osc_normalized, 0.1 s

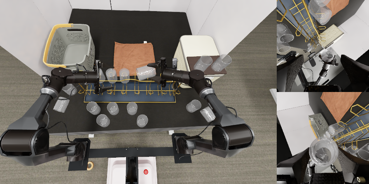R 358 -109 298, 45 80 -39, -46 -17 -87, 67. L 329 100 292, 25 -85 -46, 79 -11 61, 97. Camera 0 0 850, 40 -6 -92, -5 -100 4

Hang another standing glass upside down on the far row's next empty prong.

[0.025, 0.008, -0.004, -0.049, -0.046, 0.051, -0.12, 0.015, 0.077, -0.035, 0.079, -0.020, -0.008, -0.95]
